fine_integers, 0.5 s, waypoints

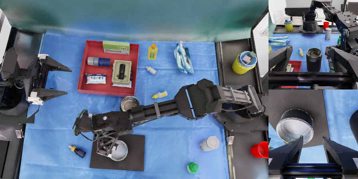R -147 31 82, -6 -21 -98, 96 -27 0, 34. L -9 185 301, -3 -100 -6, -100 3 -1, 69. Camera -272 -29 942, 35 0 -94, 3 -100 1
-14743,3072,8245,23870,18067,-2602,3420,-923,18549,30093,12294,-12739,11655,6873

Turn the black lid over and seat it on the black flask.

-15065,2066,4912,23829,18045,-2638,3236,-919,18545,30118,12294,-12728,11655,6872
